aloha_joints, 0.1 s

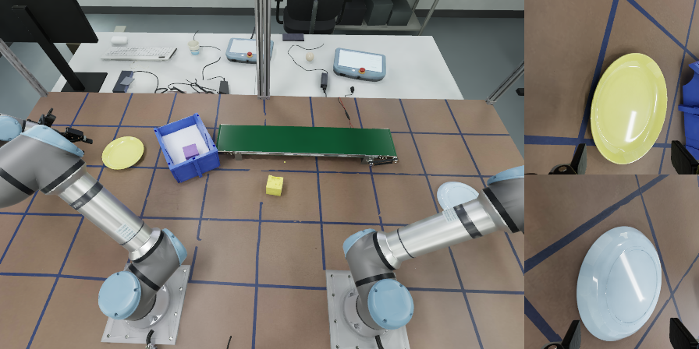R joints 13 -45 63 -74 -63 124, 379 -923 95, 33 58 -74, 37 64 67, 78. L joints -34 -130 -70 -96 58 43, 579 737 108, 22 -61 -76, 26 -71 65, 78. Camera -93 -31 1028, 52 2 -85, 3 -100 -1
[-0.595, -2.273, -1.229, -1.673, 1.005, 0.757, 0.89, 0.221, -0.785, 1.100, -1.287, -1.107, 2.159, 0.89]

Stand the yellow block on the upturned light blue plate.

[-0.594, -2.270, -1.214, -1.691, 1.008, 0.757, 0.89, 0.220, -0.786, 1.088, -1.271, -1.108, 2.157, 0.89]
